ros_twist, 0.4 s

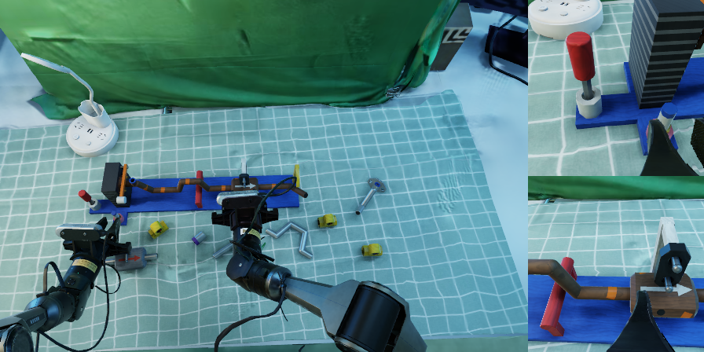R 379 -3 108, 88 5 -47, 4 -100 -3, 46. L 336 317 61, 88 -8 -48, -10 -100 -1, 26. Camera 48 -27 902, 43 -3 -90, -3 -100 2

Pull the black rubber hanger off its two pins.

right_twist: {linear: {x: 0.006, y: 0.003, z: -0.004}, angular: {x: -0.02, y: -0.01, z: -0.02}}
right_gripper: {position: 0.046}
left_twist: {linear: {x: 0.002, y: 0.001, z: -0.003}, angular: {x: 0.01, y: 0.00, z: 0.00}}
left_gripper: {position: 0.026}
